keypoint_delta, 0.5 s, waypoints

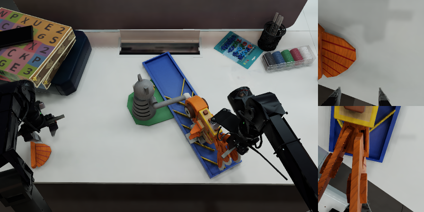R 222 768 265, 1 100 -1, 76 0 65, 4. L -405 852 332, 1 99 -15, 88 6 46, 37. Camera 938, -2 88 47, 100 2 0

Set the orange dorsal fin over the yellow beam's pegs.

R500500500503500503496500497 L458509479465507515450492533
